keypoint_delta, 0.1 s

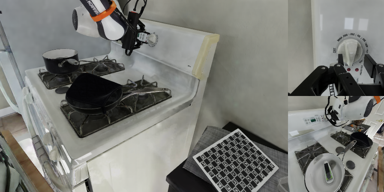R 17 189 844, 74 28 61, -20 96 -20, 40. Camera 409, 2 53 85, 100 -4 0

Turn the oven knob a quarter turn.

R486496485501502498502494502
